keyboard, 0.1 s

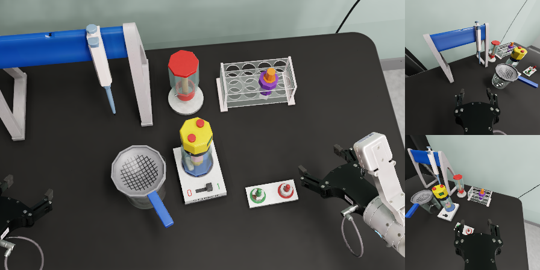R 214 828 302, -45 49 75, 86 0 51, 71. L -305 827 251, 28 50 82, 94 0 -33, 70. Camera 1007, 0 92 39, 100 0 0

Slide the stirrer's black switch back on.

esc
